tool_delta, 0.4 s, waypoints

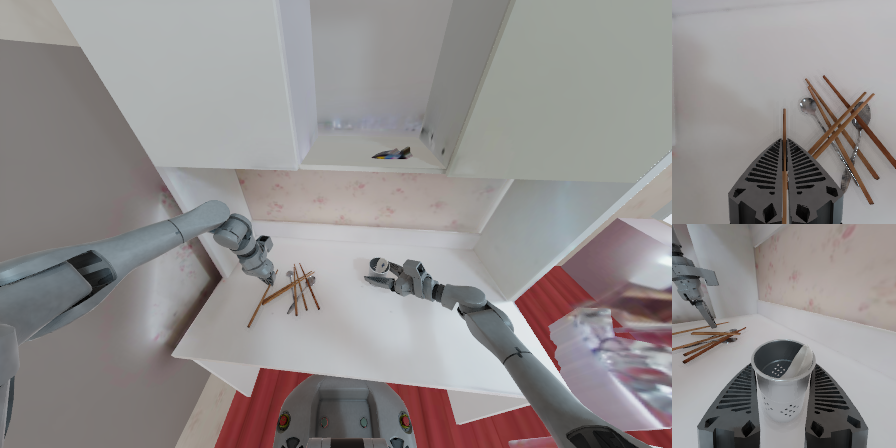R 156 643 491, -68 37 64, 68 -1 73, 101. L -274 670 453, 4 99 16, 98 -1 -22, 5. Base. Camera 699, -1 63 78, 100 1 0

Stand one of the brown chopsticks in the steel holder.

R500500500500500500495 L502514462499498501496
